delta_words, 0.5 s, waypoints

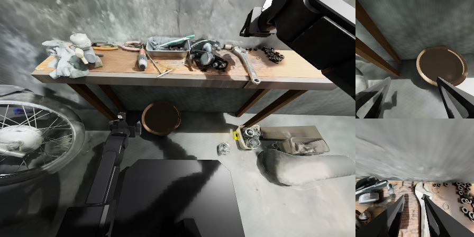R 291 173 511, -3 64 77, 100 0 3, 43. L -258 501 260, -10 51 86, 98 17 1, 99. Base. Camera 267, 2 87 50, 100 -3 0

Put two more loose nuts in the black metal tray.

R right 84 down 30 away 28 tipaway 1 cw 2 open 1 B500500499
